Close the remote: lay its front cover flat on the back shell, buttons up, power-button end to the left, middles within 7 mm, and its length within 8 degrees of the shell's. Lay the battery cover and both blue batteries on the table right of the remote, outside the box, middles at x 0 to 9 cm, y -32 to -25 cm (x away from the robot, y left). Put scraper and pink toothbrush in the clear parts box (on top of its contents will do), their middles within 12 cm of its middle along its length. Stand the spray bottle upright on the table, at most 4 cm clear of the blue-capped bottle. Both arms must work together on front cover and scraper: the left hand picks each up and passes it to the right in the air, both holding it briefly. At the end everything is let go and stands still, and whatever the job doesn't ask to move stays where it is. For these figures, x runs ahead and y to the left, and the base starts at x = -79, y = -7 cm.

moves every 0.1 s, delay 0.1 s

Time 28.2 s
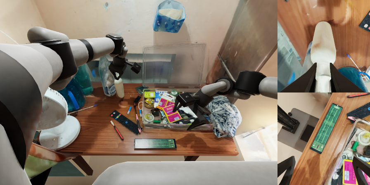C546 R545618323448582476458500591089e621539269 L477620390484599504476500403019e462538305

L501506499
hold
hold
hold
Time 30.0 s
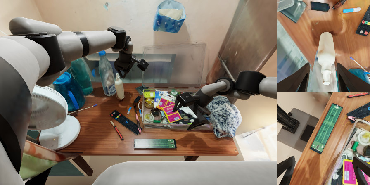C546 R545618323448582476458500591089e621539269 L489613386494599508456504410042e457534303

L536541462497530487500
L523537462499530488500
L515534462499529488500
L501534458498529488500
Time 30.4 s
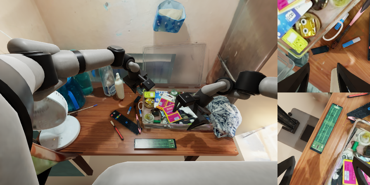C546 R545618323448582476458500591089e621539269 L504627372516599504424515437042e452542301

L492533458499529487500
L483529463499525489500
L483525467499522491500
L490516476499515493500
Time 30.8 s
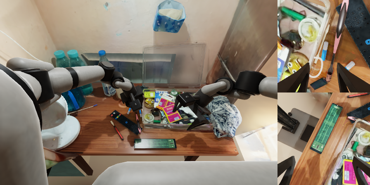C546 R545618323448582476458500591089e621539269 L503640356532594493409530472042e448549298

L493510484499510495500
L495503494500504498500
L496500499
L498499500
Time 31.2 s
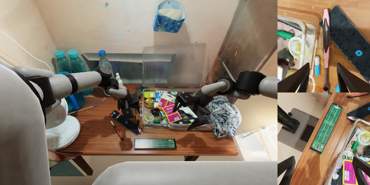C546 R545618323448582476458500591089e621539269 L501644350537592488408535484042e447553298

L498499500
L498499500
L498499500
hold
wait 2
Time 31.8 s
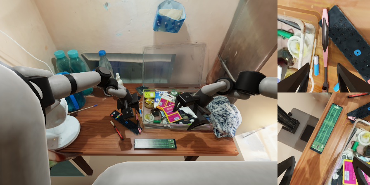C546 R545618323448582476458500591089e621539269 L500644350537592489408535484042e447553297

hold
L503508499500499500485
L507517497500498500485
L509521495499499500492
L511519496
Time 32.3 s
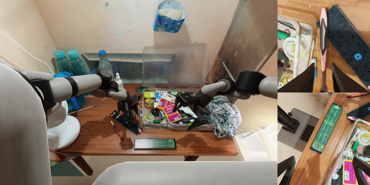C546 R545618323448582476458500591089e621539269 L501648349536593489408534482026e447555297

L508511500
L506507500
L503503502
L502501502
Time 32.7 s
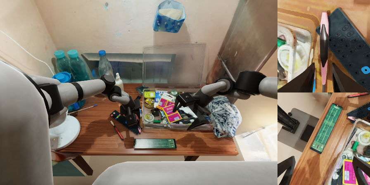C546 R545618323448582476458500591089e621539269 L503653348536592488408534482026e449558298

L502499502
L502499502
L502499501
L502499501
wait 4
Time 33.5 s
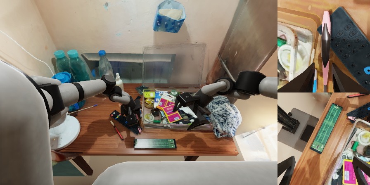C546 R545618323448582476458500591089e621538269 L504653348537592489408534482026e450559298

hold
R500504490500502501500 L499500501500500500474
R500509480500505502500 L499500501500500500474
R501517466499508503500 L500499499500500500488
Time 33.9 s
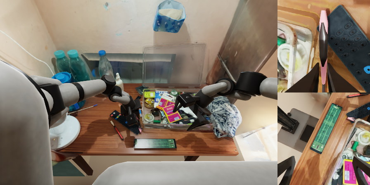C546 R545618322447581477460499591089e621538268 L504653349537592489408534481012e450559298

R502523456498509504500 L500499499500500500490
R503523458498509503500 L498492499500500500490
R503519464499508503500 L496485499500501500490
R501511477500505502500 L493479500
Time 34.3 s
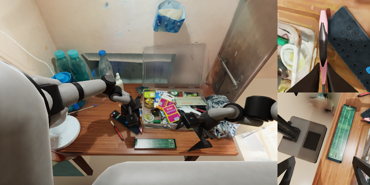C546 R546627307440578482471500596089e624536261 L505652348538592489408536482011e449558298

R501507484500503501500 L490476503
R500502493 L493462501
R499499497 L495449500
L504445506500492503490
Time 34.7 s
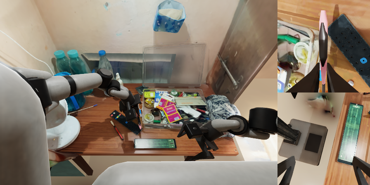C546 R547630301439577484475500597089e624535258 L504641347538591487408536482011e445551296

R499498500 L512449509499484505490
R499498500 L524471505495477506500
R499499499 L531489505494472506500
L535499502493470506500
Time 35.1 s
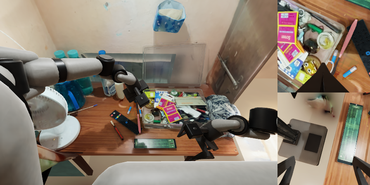C546 R547630301438577484475500597089e624535258 L511625352535593495415530456000e441540295

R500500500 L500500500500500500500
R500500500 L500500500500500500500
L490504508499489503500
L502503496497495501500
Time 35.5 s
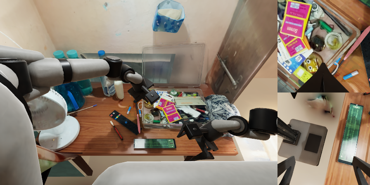C546 R537628303438577485475499597089e615533259 L506624356533594499424526440000e433539298

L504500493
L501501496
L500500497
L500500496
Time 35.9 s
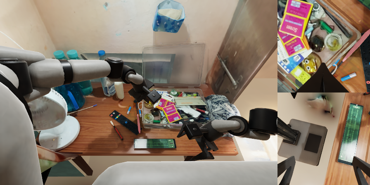C546 R537628303438577485475499597089e615533259 L507624355533594498424526441000e433539298

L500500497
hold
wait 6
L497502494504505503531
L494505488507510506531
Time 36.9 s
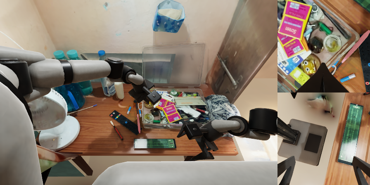C546 R537629303438577485475499597089e615533259 L507625353533594496422525442004e433539297

L489507482512516509524
L484505483517520510505
L484505480518522511500
L485504481518522512500
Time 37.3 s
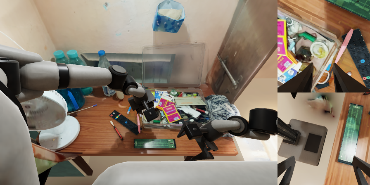C546 R537629303438577485475499597089e615533259 L502631342518598507406520472030e431535295

L487501483519522512500
L490499484519523511500
L492508487516520509500
L495516491514516508500
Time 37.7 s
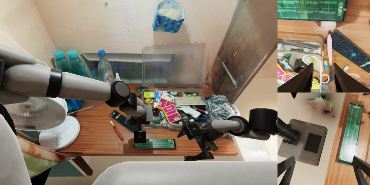C546 R537629303438577485475499597089e615533259 L498634333508597524400507503030e430531292

L499527497509509504500
L506533499504505501500
L505531502
L503525500
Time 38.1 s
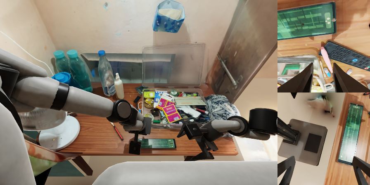C546 R537629303438577485475499597089e615533259 L497646331505594533401499516030e431537294

L503516503
L501512504
L496506504
L492502504
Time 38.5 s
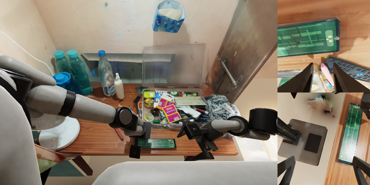C546 R537629303438577485475499597089e615533259 L497652331505594533401500516030e433541295

L487499505
L482499506
L480499506
L480498508
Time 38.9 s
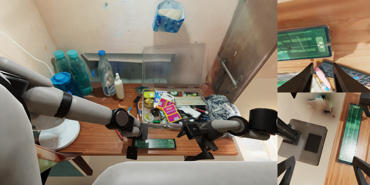C546 R537629303438577485475499597089e615533259 L493652330507594532401501516030e431541293

L483497508
L485497507
L491498506
L494498506
